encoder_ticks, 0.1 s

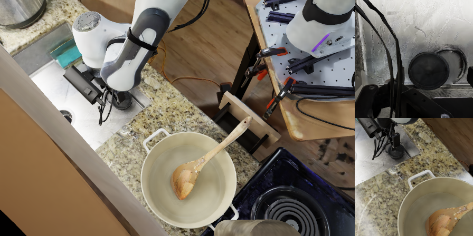R joints 12 64 -9 -87 23 153 132, 686 39 107, 8 6 -100, 59 -81 0, 82. Camera 514 489 911, -6 -37 -93, -99 15 0
2180,2778,1945,1057,2311,3788,3551,82

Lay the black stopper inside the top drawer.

2177,2857,1947,1148,2310,3778,3563,82
